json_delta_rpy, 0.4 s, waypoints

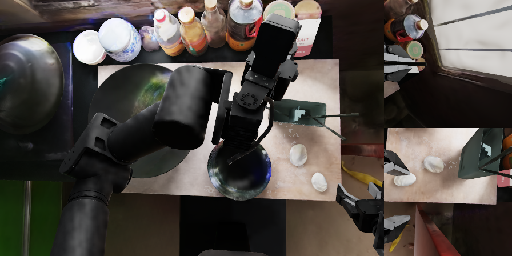R 162 -310 143, 46 4 -88, 9 -100 0, 68. L 466 -93 369, 74 -41 -53, -42 -90 10, 6. Camera 280 12 871, 5 14 -99, 1 -99 -14

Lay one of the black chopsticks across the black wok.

{"right": {"position": {"x": 0.0, "y": 0.2, "z": 0.0}}, "left": {"position": {"x": -15.4, "y": 152.3, "z": -51.2}, "rotation": {"roll": 3.9, "pitch": 20.5, "yaw": 9.8}, "grip": 0.00}}
